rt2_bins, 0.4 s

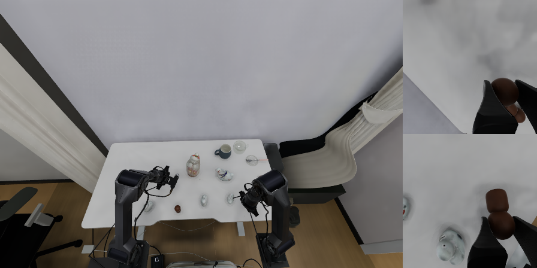R 214 -279 69, 23 -23 -94, -87 -48 -10, 35. L 393 222 70, 38 9 -92, -86 39 -32, 35. Camera -54 11 1057, 63 -3 -78, -5 -100 1

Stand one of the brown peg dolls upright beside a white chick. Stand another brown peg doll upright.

0 129 125 132 173 155 112 255 130 128 131 79 134 156 255
